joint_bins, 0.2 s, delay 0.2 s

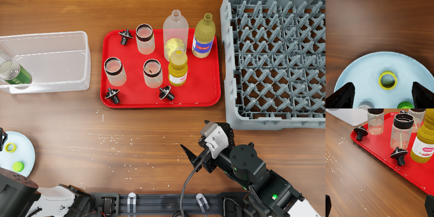R joints 43 24 13 -14 1 -1, 180 -76 149, 65 63 -43, 70 -72 1, 94. L joints 63 93 63 -48 14 61, 193 515 100, 33 6 -94, 0 -100 -6, 60. Camera 18 5 889, 31 1 -95, -1 -100 -2

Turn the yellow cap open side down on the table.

128 128 128 128 128 128 255 128 128 128 129 128 127 163
